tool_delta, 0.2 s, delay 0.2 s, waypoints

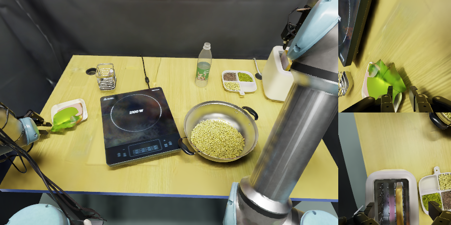R 521 479 777, 0 100 0, -98 0 19, 88. L -469 673 515, 44 73 52, -48 68 -55, 30. Camera 723, 1 74 67, 100 -1 0

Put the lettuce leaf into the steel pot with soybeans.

R500500501500500499500 L504502523504501500499
